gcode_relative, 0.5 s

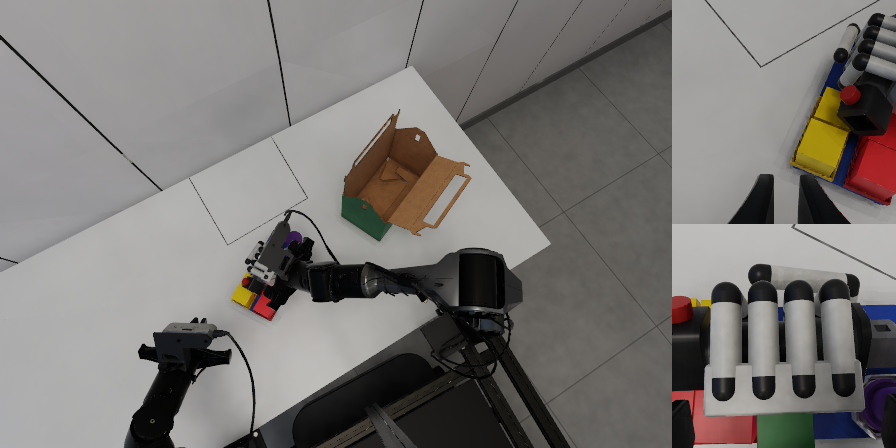R 309 33 139, 48 29 -83, 53 -85 1, 81. L 270 219 215, 62 -42 -66, -56 -83 0, 10. Camera 79 19 1038, 27 -16 -95, -51 -86 0

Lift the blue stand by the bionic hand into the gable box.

T1 G91 G1 X5.3 Y4.4 Z-9.2 A0.0 B-0.4 C0.2 S81.7
T2 G91 G1 X0.0 Y0.0 Z0.0 A0.0 B0.0 C0.0 S9.5
